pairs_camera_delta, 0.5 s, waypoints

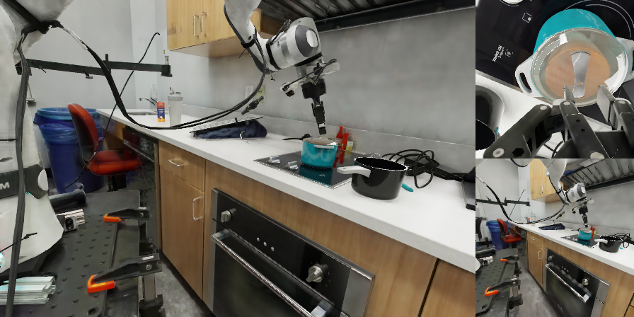R 284 -95 784, 25 95 16, 28 -23 93, 31. Camera 229, 6 -96 -27

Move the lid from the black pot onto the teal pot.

position x=-32 y=-29 z=-36 rotation rx=-0.4 ry=-0.6 rz=+0.8 grip=+51
